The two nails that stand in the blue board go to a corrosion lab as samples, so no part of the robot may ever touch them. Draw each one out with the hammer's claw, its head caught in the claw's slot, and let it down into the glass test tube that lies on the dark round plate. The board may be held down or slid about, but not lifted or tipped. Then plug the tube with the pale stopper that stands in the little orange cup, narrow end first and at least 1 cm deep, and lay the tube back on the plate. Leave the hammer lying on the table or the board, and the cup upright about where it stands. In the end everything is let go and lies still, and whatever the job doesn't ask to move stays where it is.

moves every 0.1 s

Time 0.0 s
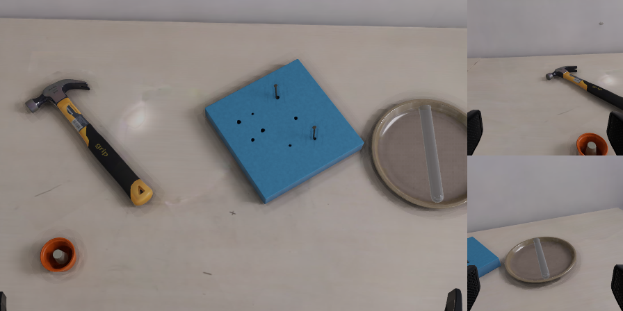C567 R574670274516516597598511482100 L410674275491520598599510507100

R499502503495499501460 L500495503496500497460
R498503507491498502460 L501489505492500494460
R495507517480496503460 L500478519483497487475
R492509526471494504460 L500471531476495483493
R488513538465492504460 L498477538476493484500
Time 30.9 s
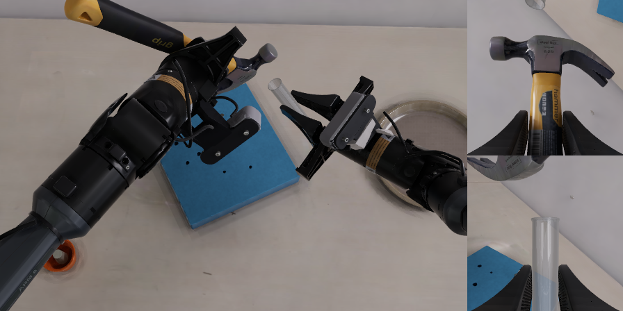C567 R516677347424523561559483579019 L485652347527558577429566475027

R568500511488518489490 L522565528495481502490
R560500509490517490490 L523571530497479502490
R544499507494513493490 L520569530502479501490
R532498506497510495490 L517564529505479500490
R520497504499506497490 L506552522506484499490
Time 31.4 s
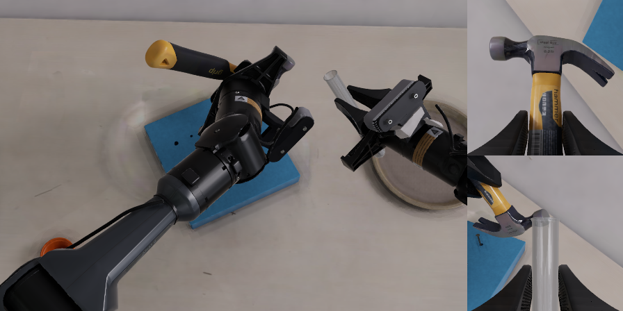C567 R534678349438538569569485571019 L497682358506559581437564457027

R513496503500504498490 L496541515505489499490
R509495502500504498490 L488527510504493500490
R508495502500503499490 L486518507503497500490
R508495502501503499490 L489509505
R506497502 L490504504
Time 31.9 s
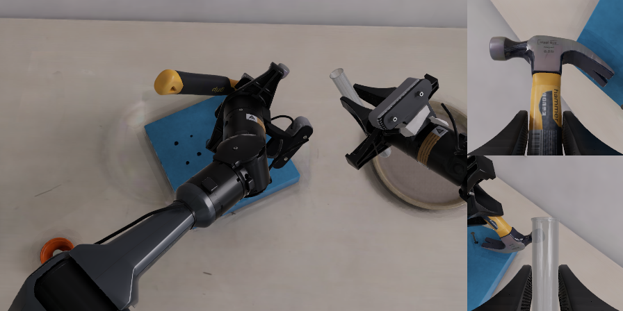C567 R536677349440539570570485569019 L496694360502556583440567456027

R505498502 L491499504
R503499501 L492498503
L491498503
L491499503
L492499502
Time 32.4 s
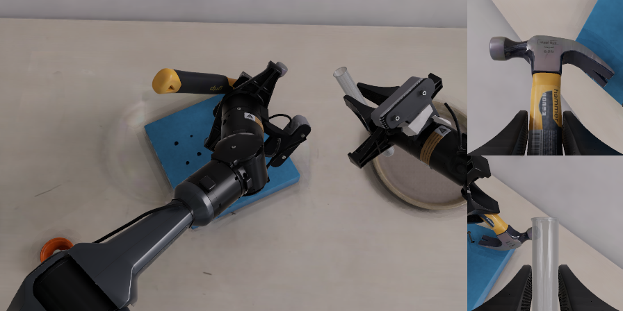C567 R537677349441539570571484569019 L495694361501555583440567456027

L494498501
L497498500
L499497499
L499497499
hold
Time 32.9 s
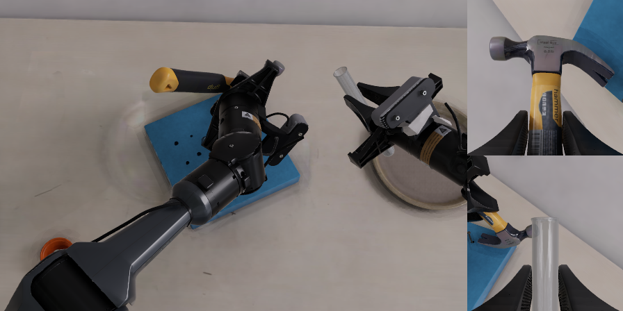C567 R537677349441539571571485568019 L494693361501555583440567456027

hold
hold
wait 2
L497501498
L494500497
L493500496
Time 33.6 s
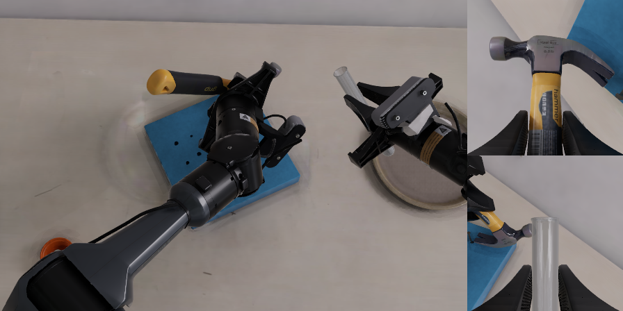C567 R537676349441539571571484568019 L493693360500556583440566455027

L492499496
L493499497
L494499498
L495499497
L496500497
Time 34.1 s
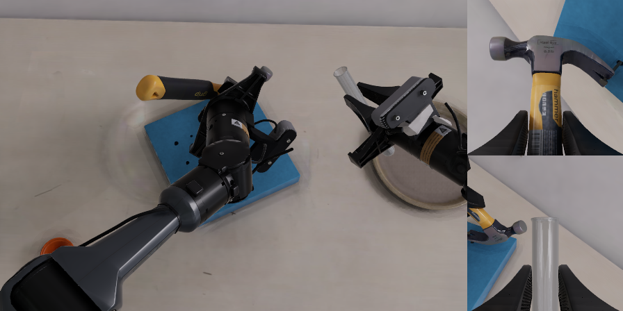C567 R537676349441539571571484568019 L489693358499556583440566455027

L496500497
L496500498
L498500499
hold
hold
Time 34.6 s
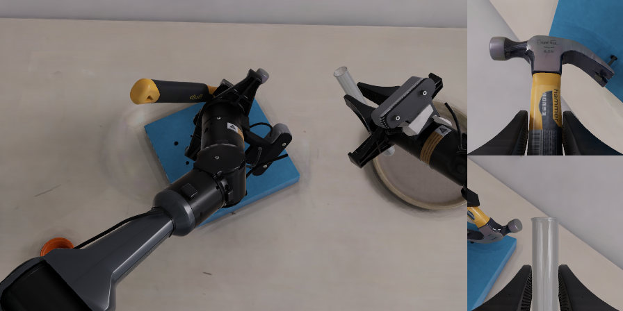C567 R537676349441539571571484568019 L488693357499555583440566455027

hold
hold
hold
hold
hold
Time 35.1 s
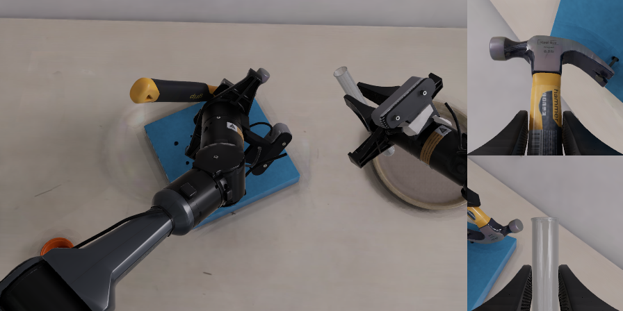C567 R537676349441539571571484568019 L488693357500555583440567456027

hold
L500499500
L500497500
L500496500
L499494499
L497495498
L495497496
L496495497
